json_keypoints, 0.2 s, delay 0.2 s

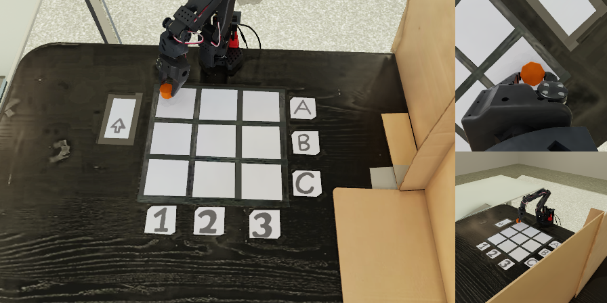R 125 -104 44, 21 -15 -96, -64 -77 -2, 29. Camera 744 71 795, -53 -3 -85, -10 99 3
{"arm": {"points": [99.7, -85.9, 159.4, 141.1, -85.1, 44.1, 109.7, -123.2, 43.2]}}

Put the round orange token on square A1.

{"arm": {"points": [100.2, -73.4, 142.6, 140.2, -75.9, 27.9, 118.6, -106.3, 27.1]}}
